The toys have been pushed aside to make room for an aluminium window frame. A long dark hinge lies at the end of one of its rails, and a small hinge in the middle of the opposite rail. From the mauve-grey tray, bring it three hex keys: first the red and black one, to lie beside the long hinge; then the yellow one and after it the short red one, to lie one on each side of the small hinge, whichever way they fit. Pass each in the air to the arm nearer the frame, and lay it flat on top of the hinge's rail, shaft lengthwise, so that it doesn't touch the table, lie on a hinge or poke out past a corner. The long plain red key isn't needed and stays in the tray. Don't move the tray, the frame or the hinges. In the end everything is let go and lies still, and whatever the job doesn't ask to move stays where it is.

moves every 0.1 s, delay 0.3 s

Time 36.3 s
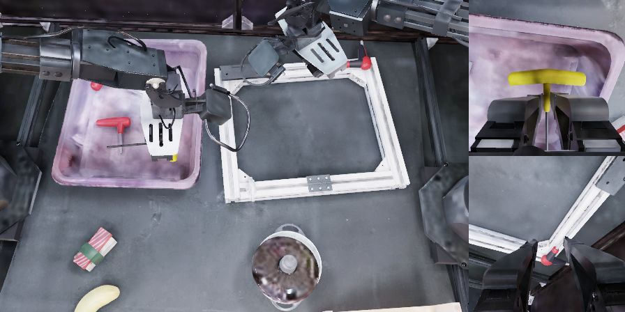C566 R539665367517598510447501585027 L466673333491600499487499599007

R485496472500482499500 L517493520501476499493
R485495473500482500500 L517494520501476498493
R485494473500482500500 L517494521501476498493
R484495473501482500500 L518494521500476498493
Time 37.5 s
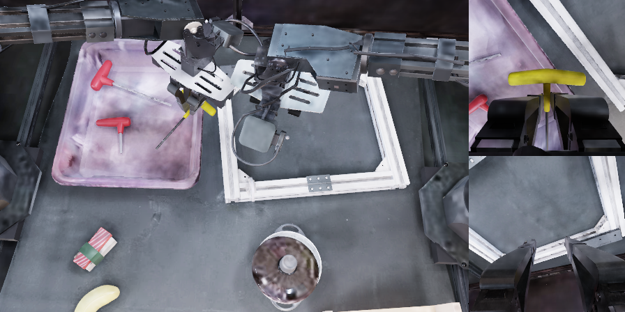C566 R521660343508598519407501536030 L480669348494600494418498557007

R472501487500485500500 L519492521502476498493
R471502494500488500500 L522492519502476498493
R471504502500492500500 L530492511501481498493
R473505507500495500500 L535492504501485497493
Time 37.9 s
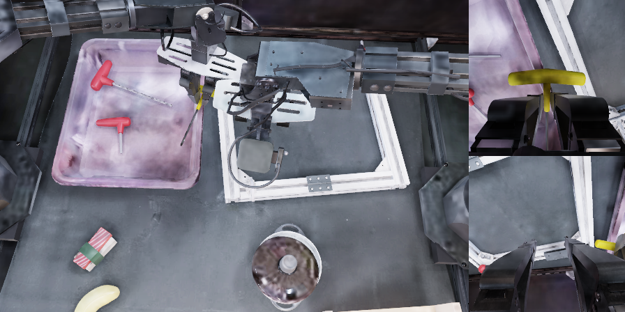C566 R512658337503598521401500514030 L485669353495600493405498531007

R481504506 L528492501501491497493
R487504506 L523491497502496498493
R489503507 L521491495
R493508509 L516490497502500498493
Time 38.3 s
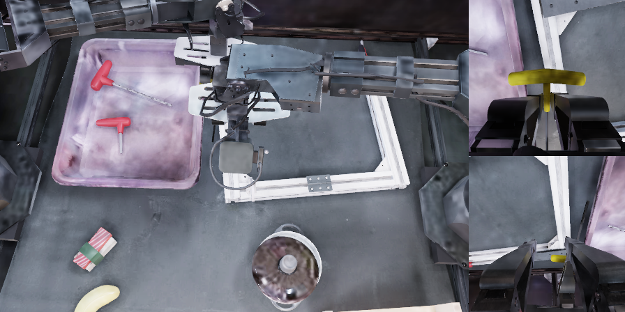C566 R502659338501598521400500504030 L493670355497600492400498508007

R497512508 L510490499501500497493
R499513508 L505490502501499497493
R501513506 L504490504502499497493
R503511504 L504490503502499498493
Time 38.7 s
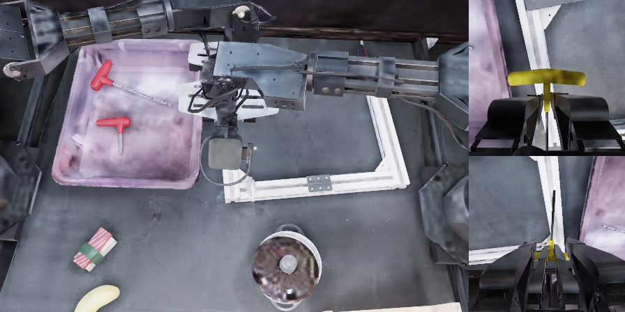C566 R499661340501598521400500504030 L498670353497600492400497507007

R504511502499501498496 L504490504502499498493
R504512502 L503491504
R504512502 L502494502
R504512502 L501495502
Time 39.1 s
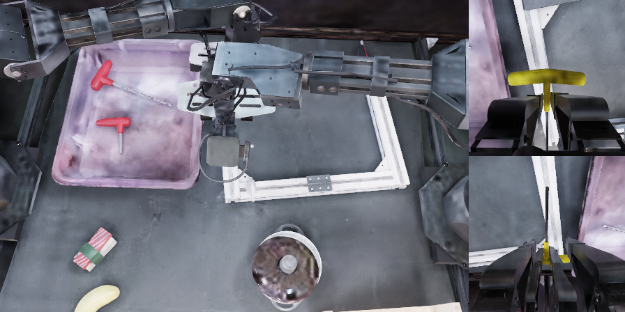C566 R498664342499598521400499504030 L499669353498600493400498507007

R504510501 L501495501
R504507501 L501496500
R504504500 L500497500
R505504500 L500497500
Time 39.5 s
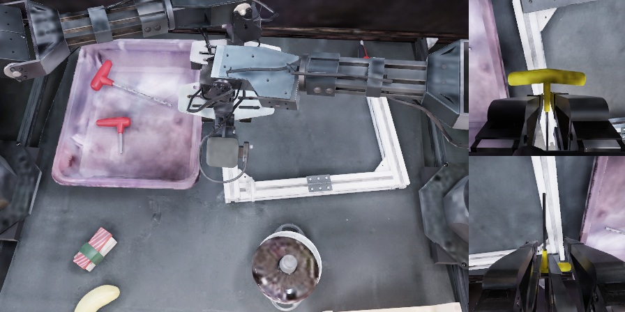C566 R498667343500598521400499504027 L500669354498600493400499507007

R505504500 L500497500
R504504500 L500498500
R503503500
R502501499
hold
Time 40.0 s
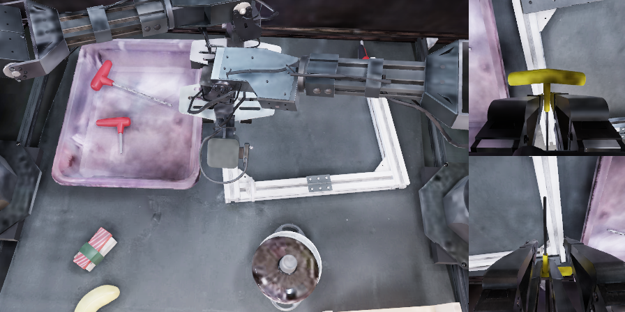C566 R498668343501598521400500504027 L500668354499600494400499507007

hold
hold
hold
hold
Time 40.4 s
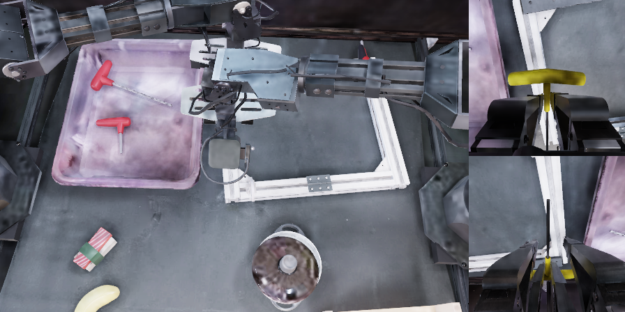C566 R499669343502598521400501505027 L500668354499600494400499507007

R501498501501499501494
R503498501500499501494
R502496502500500501474
R500496502500500501477
R500496501500500501489
R499496500
